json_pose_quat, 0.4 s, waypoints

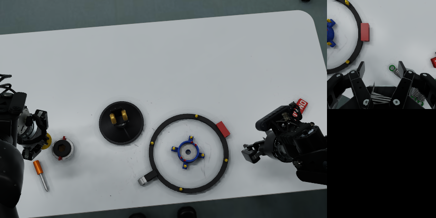R 324 -265 72, 30 15 -94, 42 -91 -1, 71. L 399 312 76, 2 1 -100, 94 -34 1, 11. Camera 159 14 1044, 28 -4 -96, -13 -99 0
{"right": {"position": [0.324, -0.265, 0.072], "rotation": [0.042, -0.962, -0.212, -0.166], "gripper": 0.071}, "left": {"position": [0.399, 0.312, 0.076], "rotation": [0.000, 0.818, 0.575, 0.012], "gripper": 0.011}}

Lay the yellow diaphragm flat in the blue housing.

{"right": {"rotation": [0.043, -0.962, -0.212, -0.165], "gripper": 0.072}, "left": {"position": [0.394, 0.266, 0.134], "rotation": [0.047, 0.797, 0.601, -0.028], "gripper": 0.000}}
